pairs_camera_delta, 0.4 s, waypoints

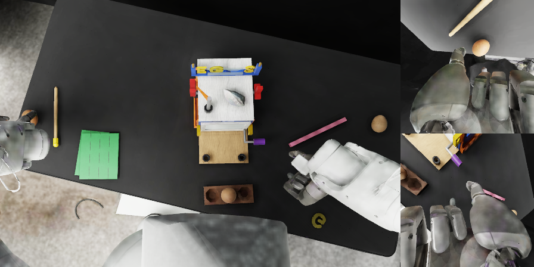R 245 87 898, -48 -33 81, -3 -92 -39, 51, tips -52 -65 200, -49 -128 201, -24 -78 96, -5 -82 91, 16 -87 80. L -522 -42 962, 3 -23 97, -98 20 8, 70, tips -54 56 200, -53 139 200, -25 77 99, -5 79 94, 14 83 85. Camera 1012, 0 -15 -99

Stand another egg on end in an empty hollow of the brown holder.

R: position x=+135 y=-32 z=+57 rotation rx=+10.2 ry=+22.4 rz=-11.9 grip=+3 thumb thumb_x=+0 thumb_y=+0 thumb_z=+0 index index_x=+0 index_y=+1 index_z=+0 | L: position x=+0 y=+0 z=+0 rotation rx=+0.0 ry=+0.0 rz=+0.1 grip=+2 thumb thumb_x=+0 thumb_y=+0 thumb_z=+0
